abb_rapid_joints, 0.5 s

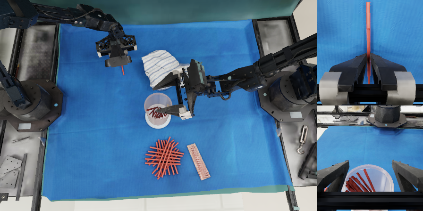R joints 6 6 44 0 -35 0, -44 16 174, -9 96 -25, 100 10 0, 67. L joints 34 18 25 -1 48 114, 205 161 17, -2 1 -100, -18 98 1, 3. Camera -271 28 795, 32 -2 -95, -4 -100 1
T_ROB_R: MoveAbsJ [5.7,5.9,44.0,0.3,-35.4,0.0], vmax, fine, tool0;
T_ROB_R: g_MoveTo 66.6;
T_ROB_L: MoveAbsJ [34.4,18.2,24.8,-0.9,47.7,114.3], vmax, fine, tool0;
T_ROB_L: g_MoveTo 3.0;

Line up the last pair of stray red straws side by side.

T_ROB_R: g_MoveTo 67.3;
T_ROB_L: MoveAbsJ [33.9,18.7,22.2,-0.9,49.3,113.8], vmax, fine, tool0;
T_ROB_L: g_MoveTo 0.0;
